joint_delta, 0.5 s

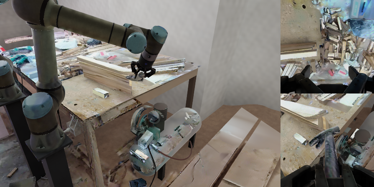R joints 48 -84 102 -93 -63 -262, 507 -416 217, 12 50 -86, 63 -71 -33, 34. L joints 72 -127 112 -104 -81 -15, 374 370 430, 49 1 -87, 1 100 2, 88. Camera -199 -1113 649, 63 61 -48, 70 -72 0

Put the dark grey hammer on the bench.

R408389522771538181467
